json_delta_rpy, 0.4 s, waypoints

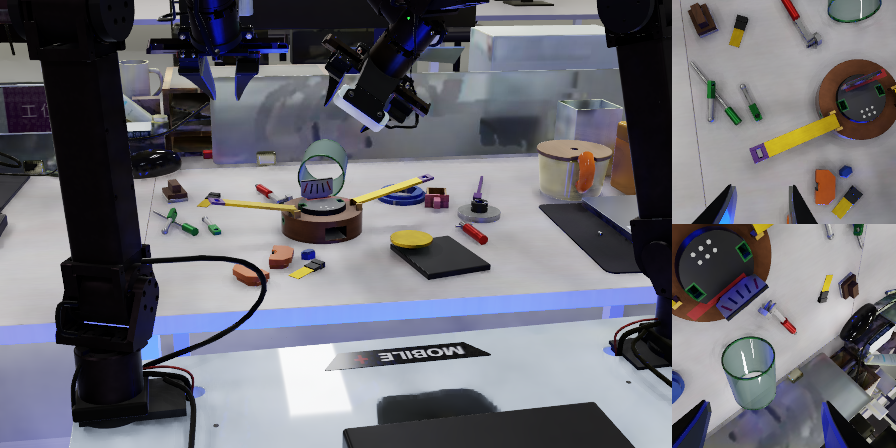R 413 -18 176, 49 42 -77, 22 79 57, 60. L 356 158 221, 51 -12 -85, -21 -98 2, 28. Camera -726 238 437, 92 -19 -35, -20 -98 1

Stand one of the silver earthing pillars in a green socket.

{"right": {"position": {"x": -38.5, "y": -36.7, "z": 103.6}, "rotation": {"roll": 31.1, "pitch": 29.5, "yaw": -2.4}}, "left": {"position": {"x": 63.6, "y": 7.3, "z": -112.5}, "rotation": {"roll": 3.6, "pitch": 22.5, "yaw": 19.0}}}
